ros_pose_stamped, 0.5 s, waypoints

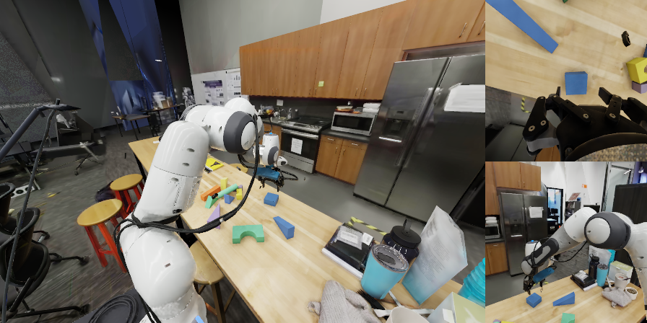R 653 -40 108, 3 -2 -100, 3 100 -2, 89. Camera -103 -315 688, 77 47 -44, 50 -86 -5
pose: {position: {x: 0.6527, y: -0.0395, z: 0.1081}, orientation: {x: 0.015, y: 1.000, z: -0.010, w: 0.014}}
gripper: {position: 0.0888}

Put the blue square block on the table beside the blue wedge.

pose: {position: {x: 0.6726, y: -0.0395, z: 0.1038}, orientation: {x: -0.030, y: 1.000, z: -0.001, w: 0.001}}
